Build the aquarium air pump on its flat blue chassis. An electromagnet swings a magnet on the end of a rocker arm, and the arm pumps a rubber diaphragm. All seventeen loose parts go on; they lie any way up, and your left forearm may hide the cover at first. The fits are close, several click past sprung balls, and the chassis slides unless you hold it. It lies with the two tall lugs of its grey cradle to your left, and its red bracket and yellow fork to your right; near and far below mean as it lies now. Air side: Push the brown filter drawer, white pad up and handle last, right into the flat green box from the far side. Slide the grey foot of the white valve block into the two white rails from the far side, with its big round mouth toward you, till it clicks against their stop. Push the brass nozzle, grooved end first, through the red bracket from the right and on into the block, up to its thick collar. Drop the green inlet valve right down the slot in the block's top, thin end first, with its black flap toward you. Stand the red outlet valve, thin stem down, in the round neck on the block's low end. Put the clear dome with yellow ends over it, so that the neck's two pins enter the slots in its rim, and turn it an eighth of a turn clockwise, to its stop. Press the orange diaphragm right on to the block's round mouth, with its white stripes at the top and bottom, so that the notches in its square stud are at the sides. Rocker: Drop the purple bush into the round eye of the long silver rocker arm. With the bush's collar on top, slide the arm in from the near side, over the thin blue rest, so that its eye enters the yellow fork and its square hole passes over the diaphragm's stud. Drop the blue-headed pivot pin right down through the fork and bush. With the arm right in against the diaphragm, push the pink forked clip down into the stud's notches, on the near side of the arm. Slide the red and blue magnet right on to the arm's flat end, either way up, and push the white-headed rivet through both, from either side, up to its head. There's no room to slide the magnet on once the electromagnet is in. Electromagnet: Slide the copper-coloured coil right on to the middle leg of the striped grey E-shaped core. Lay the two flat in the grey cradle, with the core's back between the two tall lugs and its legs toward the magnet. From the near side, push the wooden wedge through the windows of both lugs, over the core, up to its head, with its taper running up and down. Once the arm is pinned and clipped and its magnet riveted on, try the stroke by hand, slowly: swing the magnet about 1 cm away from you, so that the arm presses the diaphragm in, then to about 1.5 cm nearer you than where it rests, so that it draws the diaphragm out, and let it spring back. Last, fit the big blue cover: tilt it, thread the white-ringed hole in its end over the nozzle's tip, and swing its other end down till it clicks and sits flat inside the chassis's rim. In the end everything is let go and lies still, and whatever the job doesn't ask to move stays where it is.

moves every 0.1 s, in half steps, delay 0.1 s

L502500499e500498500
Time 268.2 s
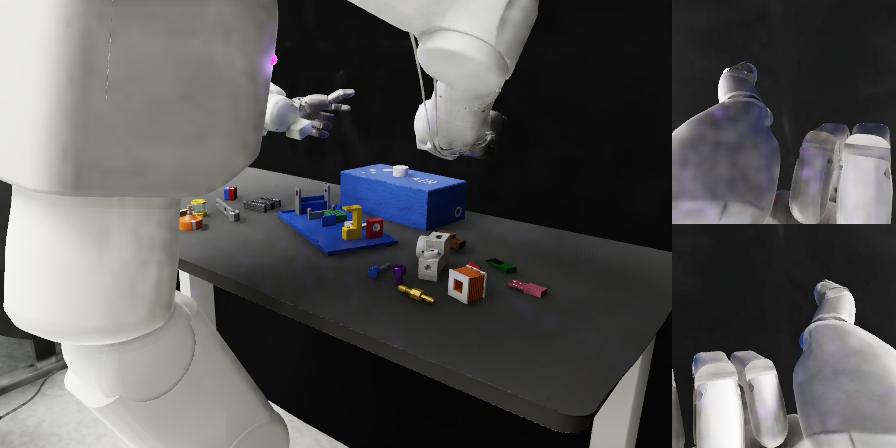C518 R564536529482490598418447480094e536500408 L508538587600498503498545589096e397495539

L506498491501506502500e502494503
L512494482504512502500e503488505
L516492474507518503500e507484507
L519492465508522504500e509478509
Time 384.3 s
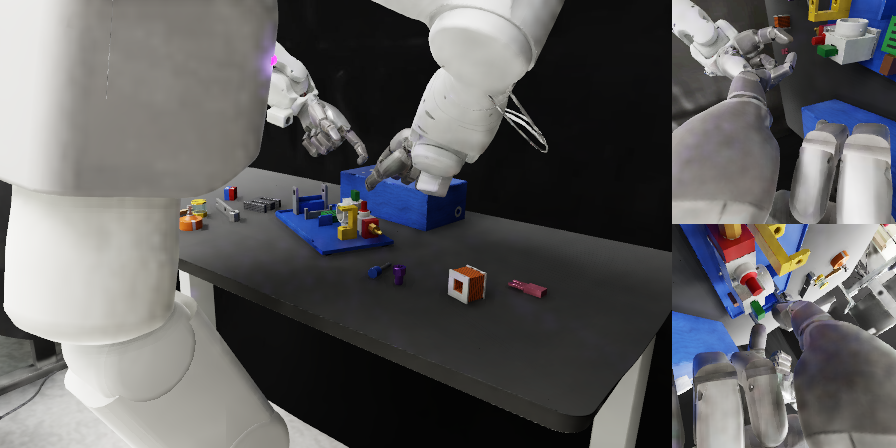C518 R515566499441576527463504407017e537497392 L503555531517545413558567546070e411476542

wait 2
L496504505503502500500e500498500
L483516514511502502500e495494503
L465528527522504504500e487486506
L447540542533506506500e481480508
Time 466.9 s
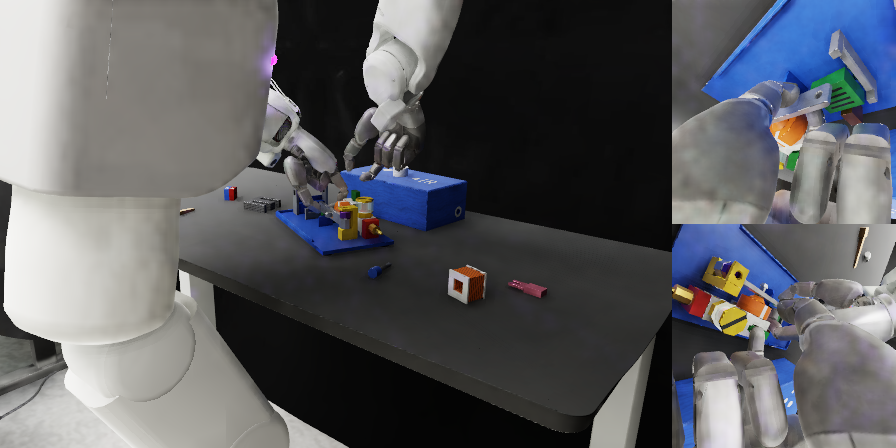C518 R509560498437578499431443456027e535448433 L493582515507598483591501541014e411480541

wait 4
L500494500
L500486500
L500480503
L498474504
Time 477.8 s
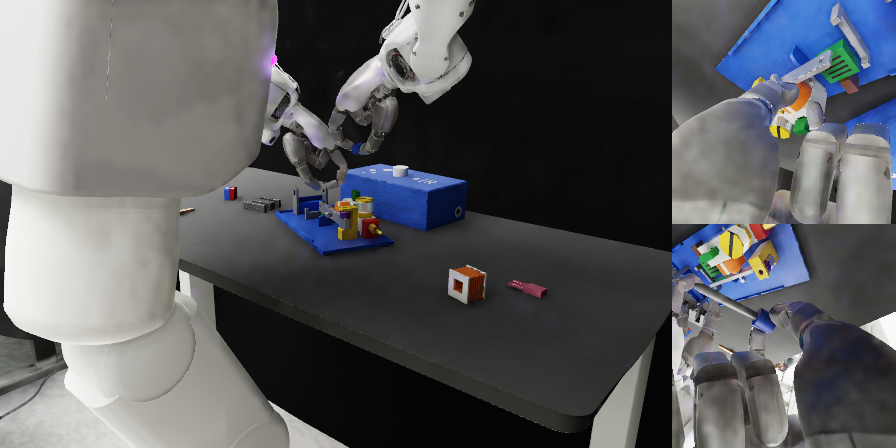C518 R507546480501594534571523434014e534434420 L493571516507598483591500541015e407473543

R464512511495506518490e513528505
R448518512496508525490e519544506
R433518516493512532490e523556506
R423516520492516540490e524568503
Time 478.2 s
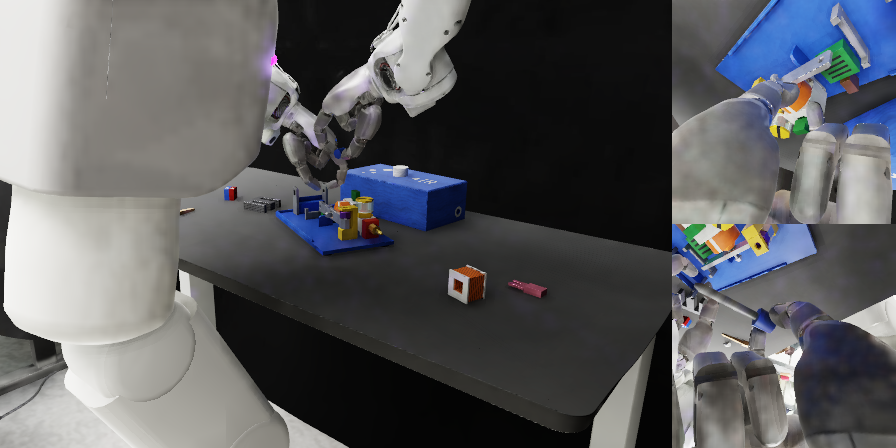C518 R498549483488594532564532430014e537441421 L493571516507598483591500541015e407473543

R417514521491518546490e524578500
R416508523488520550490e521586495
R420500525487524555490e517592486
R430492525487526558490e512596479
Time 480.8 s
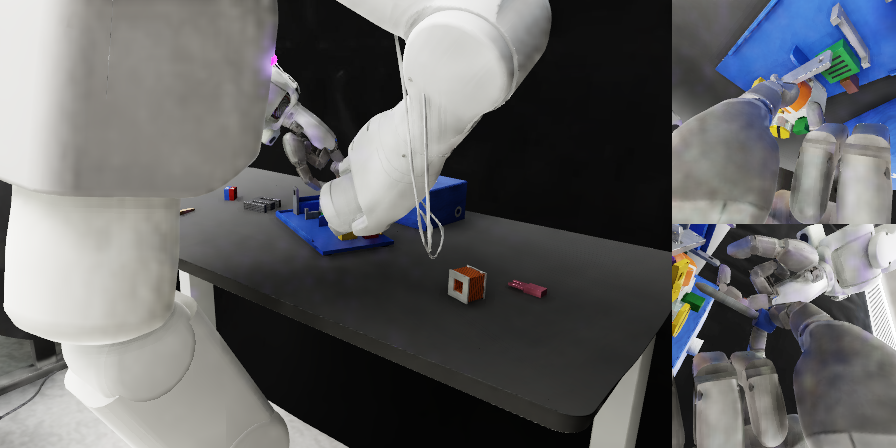C518 R503557493445516582417488446014e530504383 L493569515508598480591501542015e405473544

L501370401428488463500e412504510
L501384438447488469500e427502505
L497452482479494488500e470500502
L499494498
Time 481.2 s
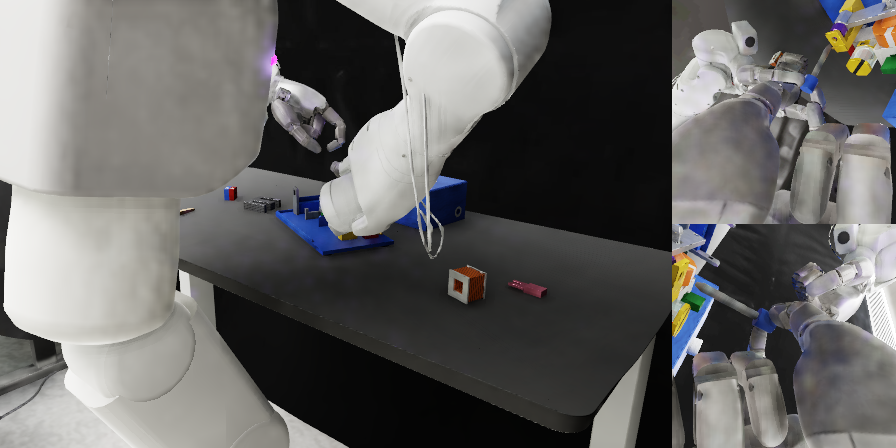C518 R503557493445516582417488446014e530504383 L493548499529579446588500548015e392473545

hold
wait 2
R499502498502500499490
R499506498503502498490
R499506498
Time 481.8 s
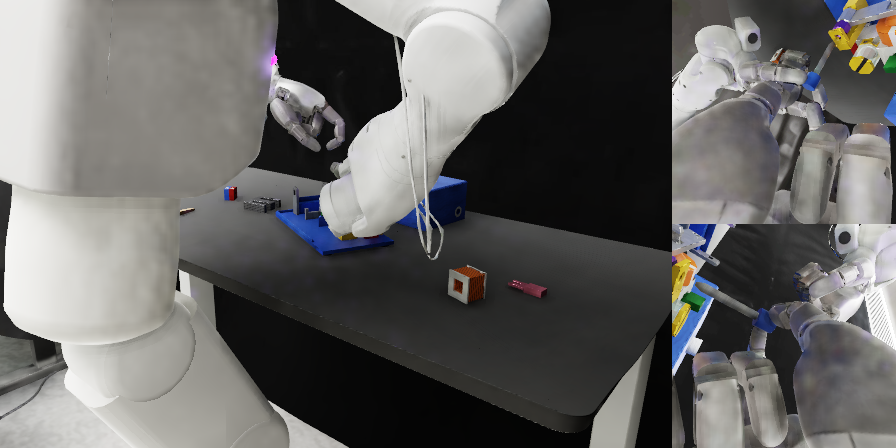C518 R503557493445516582416489447014e530505382 L493548499530578445588501548015e392473545

R499506498503502498490e480520485
R499506498505502497490e473526482
R497512495503502500490
R499508498
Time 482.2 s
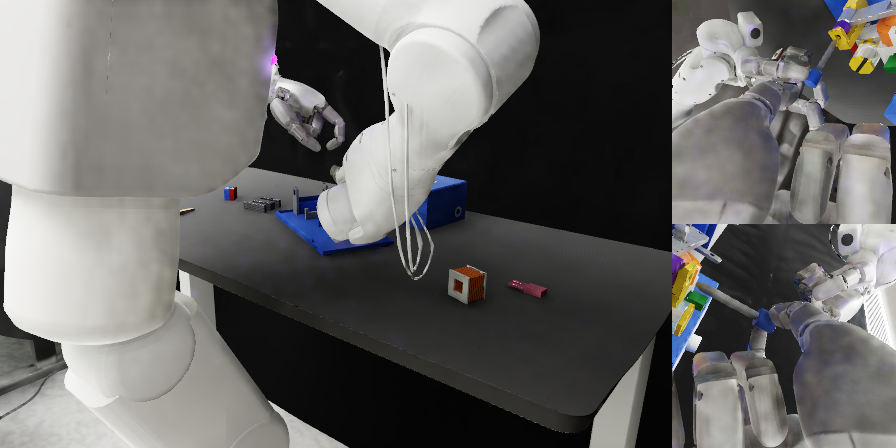C518 R503558492447514584415491448014e526508380 L493548499530578445588501548015e392473545

R499506498
R500506500e481514487
R500506500e476518483
R495512496
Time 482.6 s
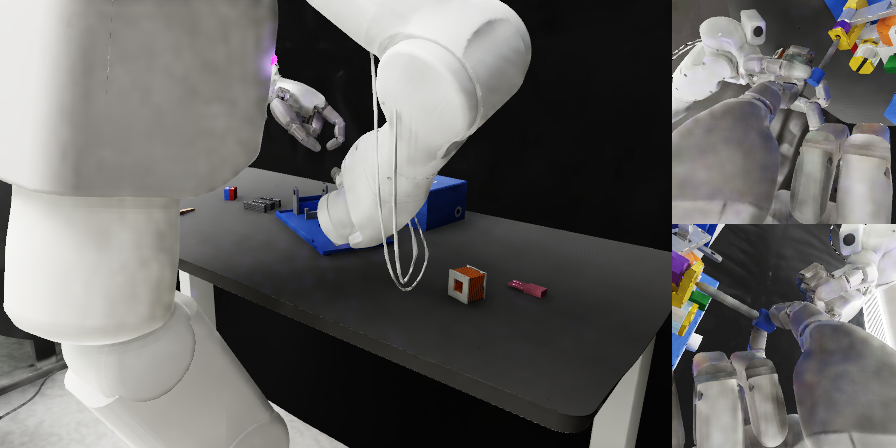C518 R504559493447513584415492448014e524510379 L493548499530578445588500548015e392473545

R497508500
hold
Re491506494
Re493506493
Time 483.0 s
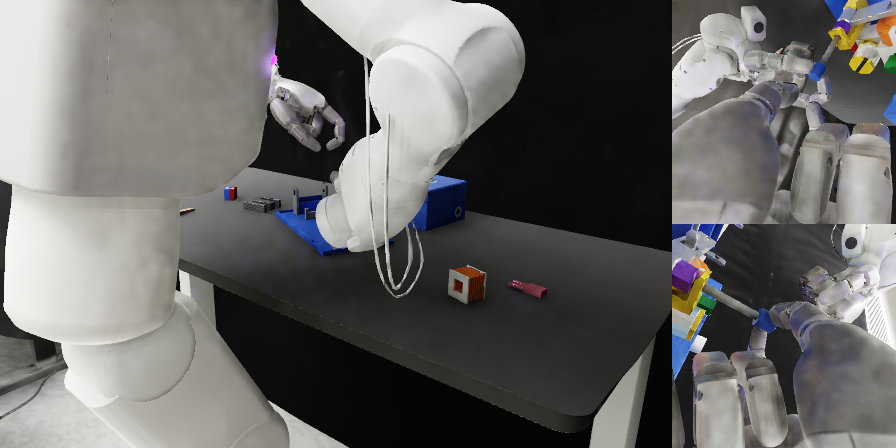C518 R503560493447513584415492448014e523512379 L493548499530578445588500548015e392473545

R499504498
hold
hold
hold
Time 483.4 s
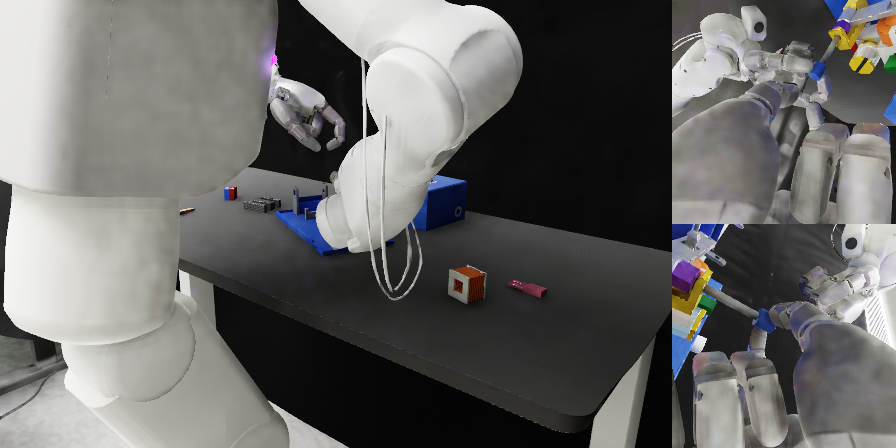C518 R503561492447514584415492448014e522512378 L493548499530578445588500548015e392473545

hold
hold
hold
R500508500
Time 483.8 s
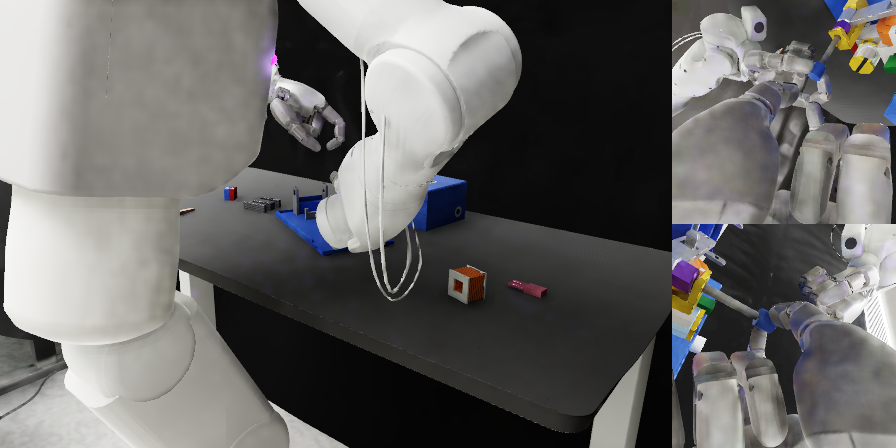C518 R503561492447513584415492448014e522513378 L493548499530578445588500548015e392473545

R500516500
R500510500
R500510500500502500490e479516491
R499514498e472520488
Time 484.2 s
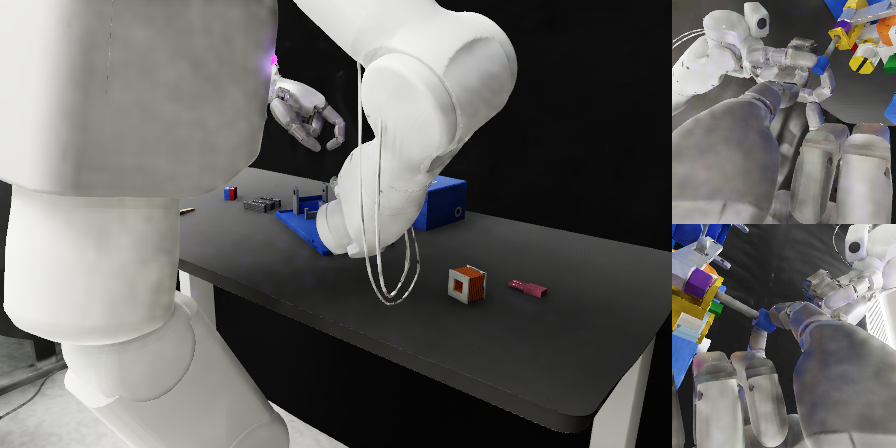C518 R503563492447514584415492448013e520514379 L493548499530578445588500548015e392473545

R498514497
R499512498
R500512500
R500510500502502499490e479516495
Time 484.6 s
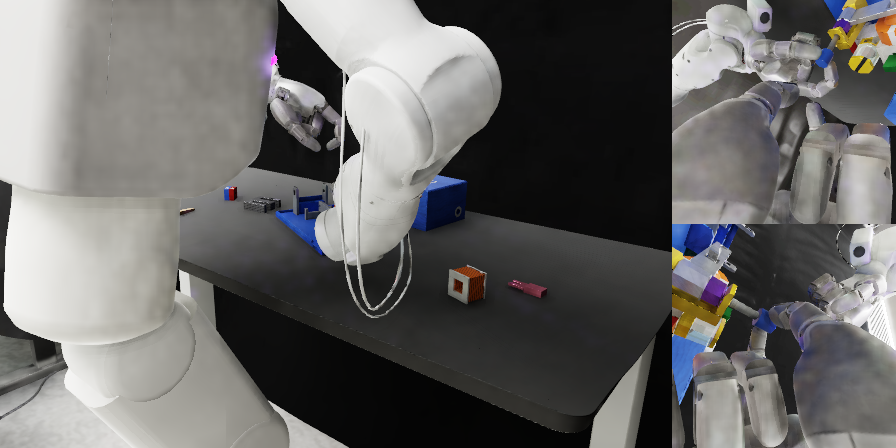C518 R503566492448514584415492449013e517517377 L493548499530578445588500548015e392473545

R500508500e475516493
R500510500
R500506500
R500504500
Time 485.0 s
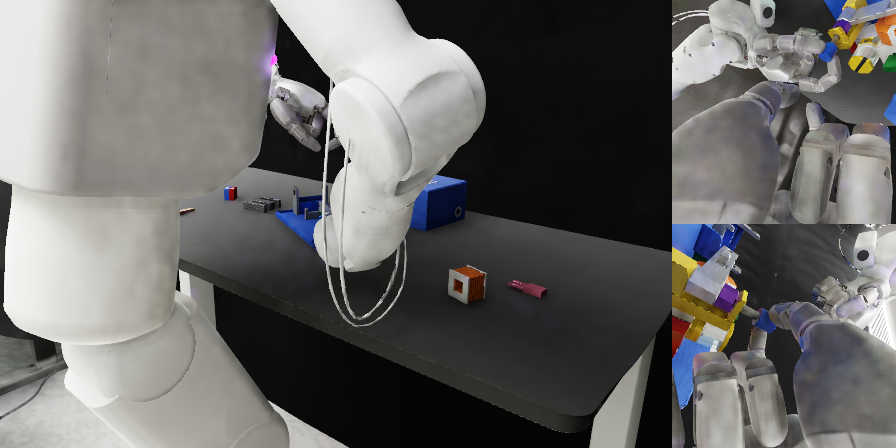C518 R503568492449514585414492449013e513519377 L493548499530578445588500548015e392473545

R500506500e482510495
R500506500e478512493
R500508500
R500506500
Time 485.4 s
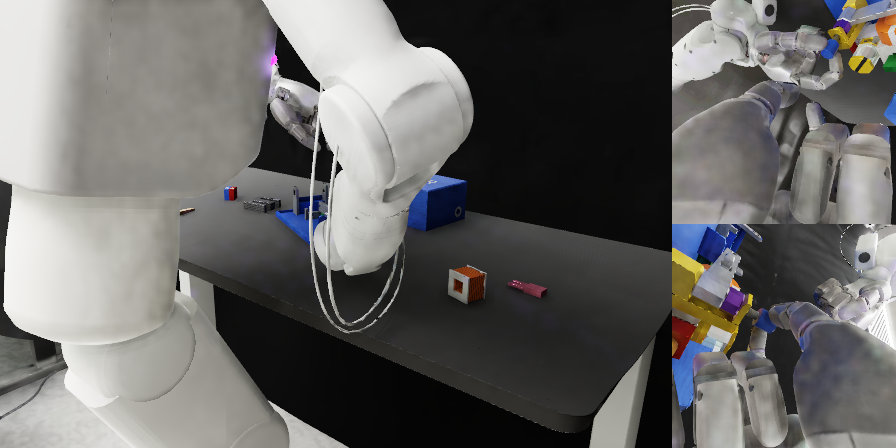C518 R503569492449514585414492449013e511521376 L493548499530578445588500548015e392473545

R500504500
R500506500500502500490
R500508500e482510495
R500508500e480510497
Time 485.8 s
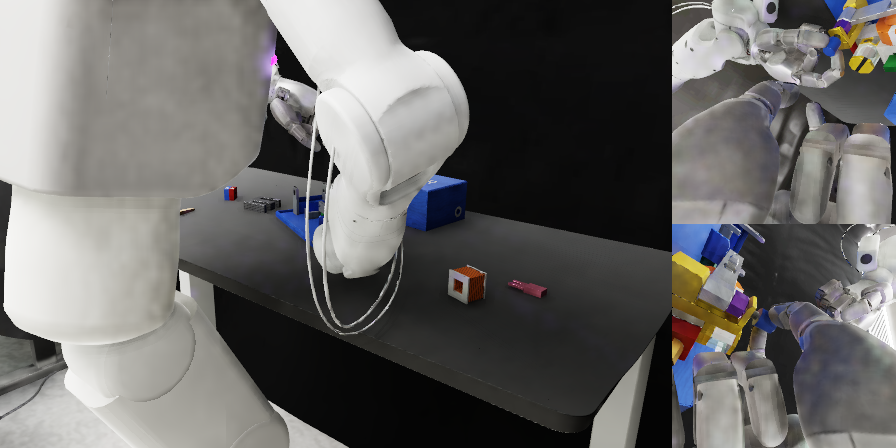C518 R503570492449513585414493450013e510522377 L493548499530578445588500548015e392473545

R502510499
R502510499
R502508499
R502506499
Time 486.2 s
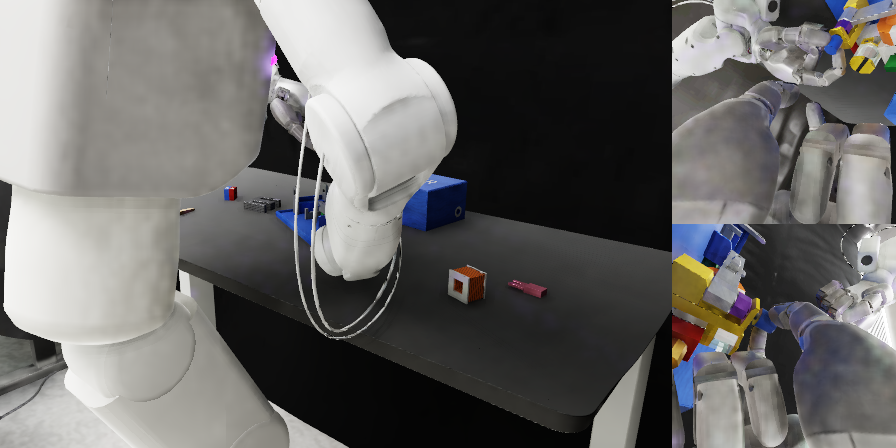C518 R503571493449513585414494450013e508523377 L493548499530578445588500548015e392473545

R502506499
R502506499
R502504499
R502504499
R502504499
R502504499
R502504499
R502504499
R502504499
R502504499
R502504499
R500506497498504501490
R499506498
R500506500501504502490
R500504500
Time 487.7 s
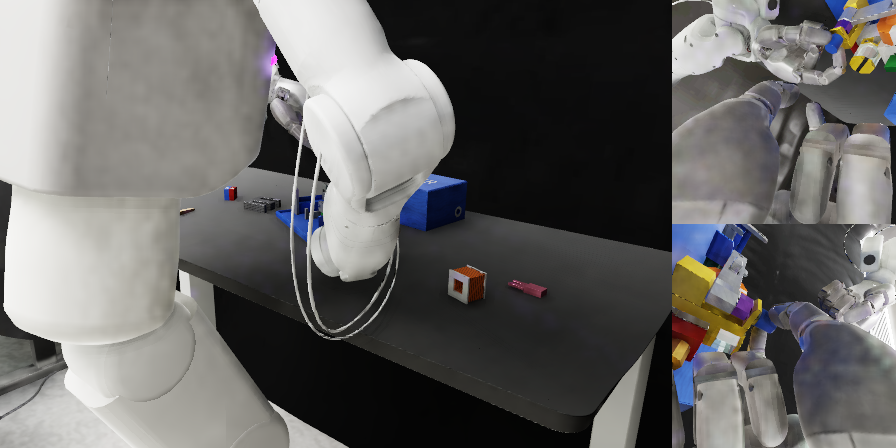C518 R503571492451513586413493451013e507523376 L493548499530578445588500548015e392473545

hold
Re487506495
Re487506495
hold
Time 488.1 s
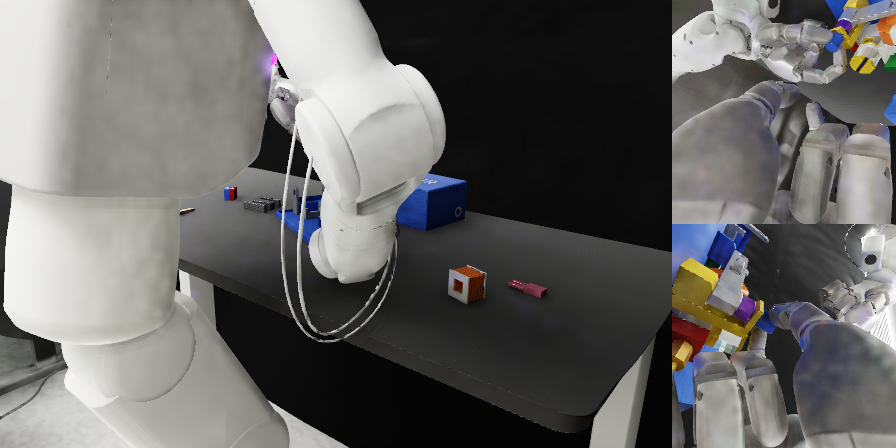C518 R503572493451512586413493452013e505524376 L493548499530578445588500548015e392473545

hold
hold
hold
R499502498500502500515
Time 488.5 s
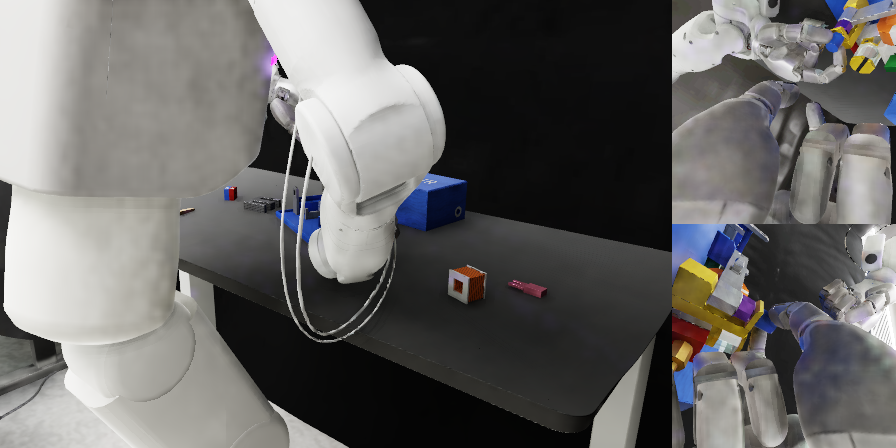C518 R503572493452512587412493452013e505524376 L493548499530578445588500548015e392473545

R499502498500502500515
R500500500500500500511
hold
hold
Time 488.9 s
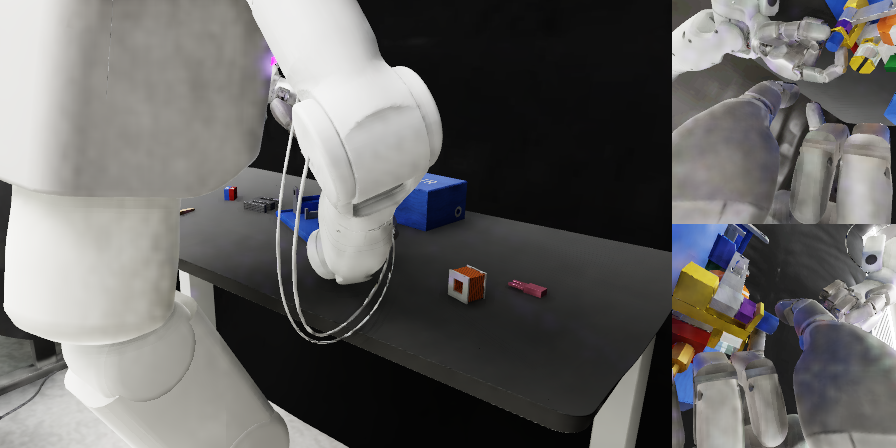C518 R503572492452512587412492452024e505524376 L493548499530578445588500548015e392473545

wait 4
R502496496
R504490492
R508484487
R510482483
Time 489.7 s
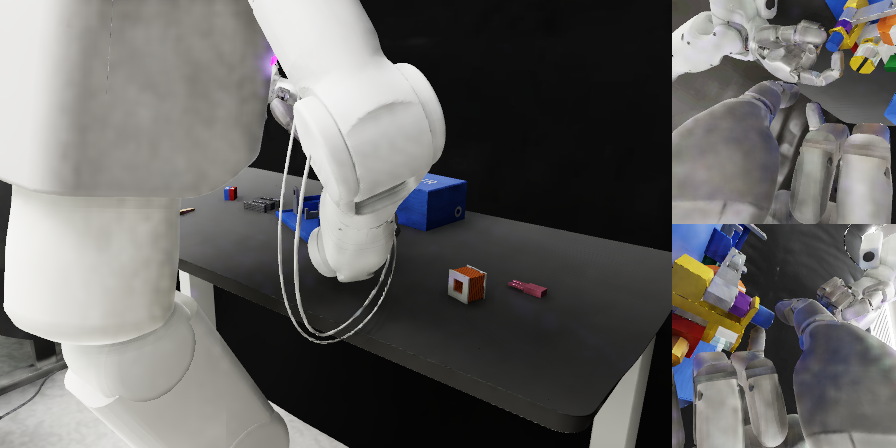C518 R504569491452512587412493453024e506523374 L493548499530578445588500548015e392473545

R510482483
R507484485
R508484484499500498507e495490479
R510482483500500500507e494490477
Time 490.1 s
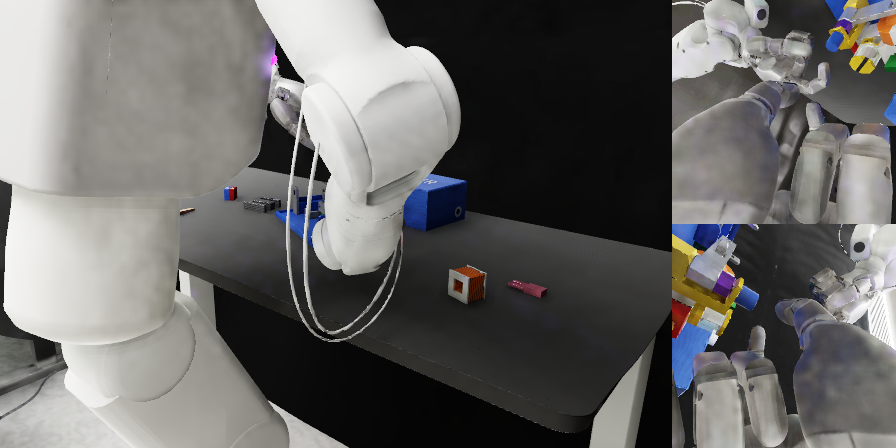C518 R505566488452512587412493453026e507520371 L493548499530578445588500548015e392473545

R507486485
R503492493
hold
hold
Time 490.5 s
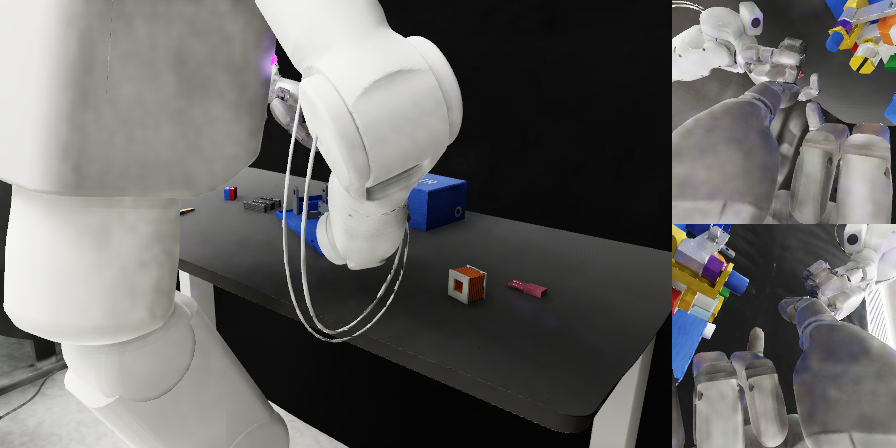C518 R506563486452512587412493453030e507518368 L493548499530578445588500548015e392473545

hold
R501498502498496497500e508496501
R505492507492482486500e528484505
R511486509486468473500e552466508
R525488504475460461500e567448509
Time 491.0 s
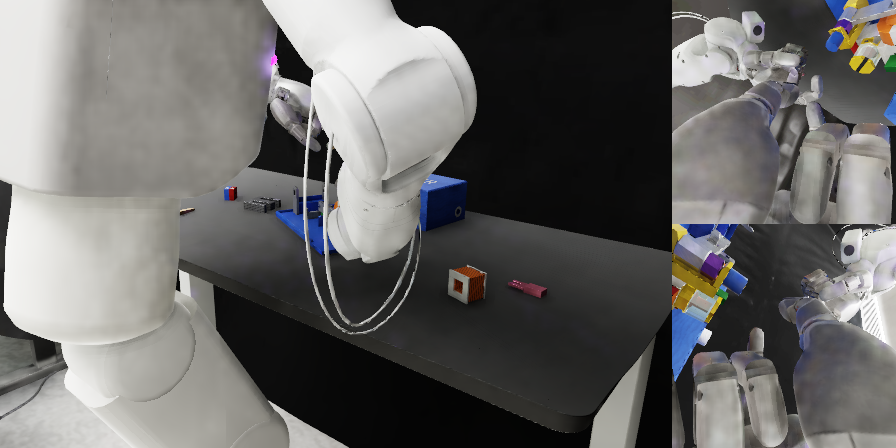C518 R507562487445520581417497444030e511515368 L493548499530578445588500548015e392473545

R547496491464458449500e573430507
R577504470457462439500e570416502
R610506452450470432500e560406495
R639498437448482429500e545404488
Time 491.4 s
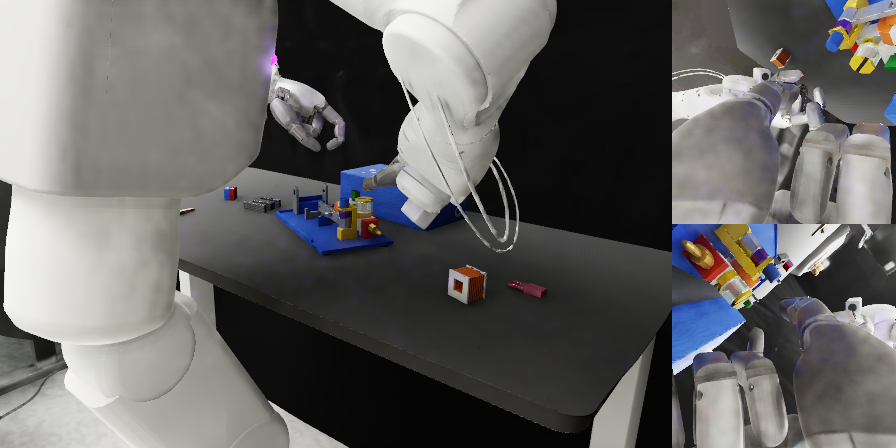C518 R519563482442564550439506421030e526500369 L493548499530578445588500548015e392473545

R653484429451494430500e529410482
R646474429457502439500e515422480
R618468439469504453500e505442482
R573476461482504471500e501466487
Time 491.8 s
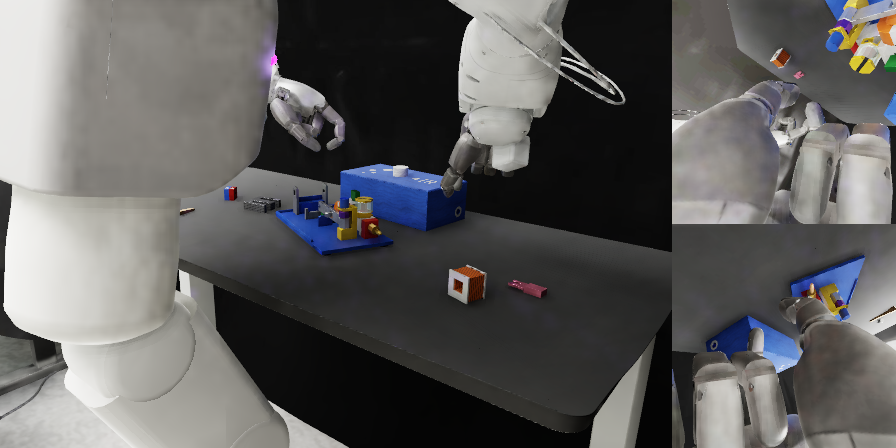C518 R550559467480596518446505416030e532483366 L493548499530578445588500548015e392473545

R527490486493502490500e499488496
R503498498
hold
hold
